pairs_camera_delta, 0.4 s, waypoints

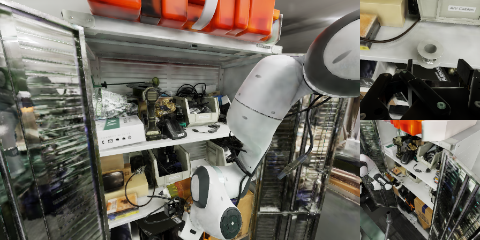R -22 359 635, -43 33 84, 87 -11 48, 71. Camera 545, 0 -98 -21

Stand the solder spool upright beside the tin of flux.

position x=-29 y=+15 z=+54 rotation rx=-0.2 ry=-0.1 rz=+0.0 grip=+1
